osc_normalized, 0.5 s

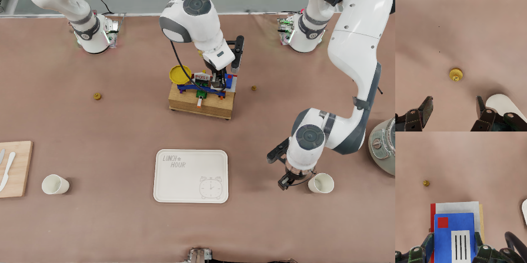R 358 91 235, 3 25 -97, 98 -18 -1, 54. L 716 362 89, 20 16 -97, -62 79 0, 60. Camera 852 20 1050, -33 -2 -94, -1 100 -2

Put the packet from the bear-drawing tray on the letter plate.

[0.000, 0.001, 0.003, 0.000, 0.000, 0.000, 0.65, 0.000, 0.000, 0.000, 0.000, 0.000, 0.000, -0.42]
